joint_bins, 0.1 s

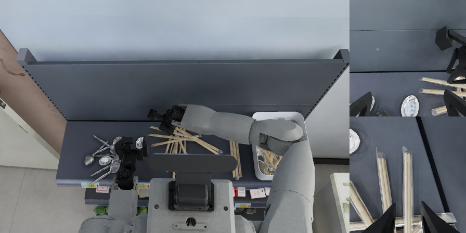R joints -65 -22 97 84 -58 -50 6, 562 108 50, 16 34 -93, 95 -31 5, 30. L joints -30 3 2 -127 5 25 0, 455 232 151, 95 -2 -32, -2 -100 2, 89. Camera -48 19 1330, 46 3 -89, 2 -100 -2

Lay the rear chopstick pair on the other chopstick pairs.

128 128 128 127 128 128 128 88 128 128 128 128 128 128 128 253
